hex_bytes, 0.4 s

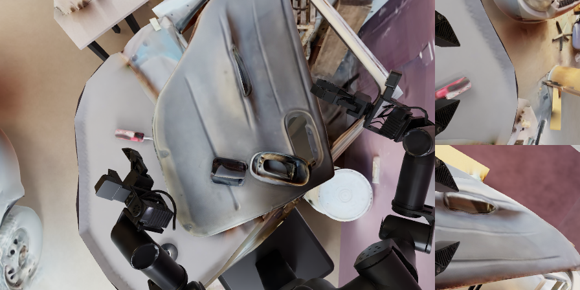R 294 1079 234, -86 21 46, 41 82 39, 63. L -283 1061 9, -51 69 51, 57 -17 80, 69. Camera 1321, 0 100 5, 100 0 0

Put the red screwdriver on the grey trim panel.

88AAC97458C57AAA5F79175E98FABE9E65B85D060E
